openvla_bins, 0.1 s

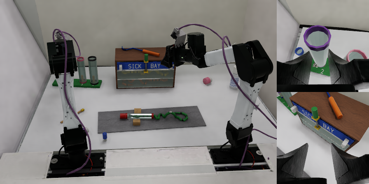R 132 -150 1336, -66 -19 72, 74 -34 58, 52. L -375 -172 1478, -16 -37 92, 99 -8 14, 32. Camera 822, 0 -84 -55

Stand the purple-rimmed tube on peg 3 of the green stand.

128 128 128 128 128 128 140 128 128 128 128 128 128 0
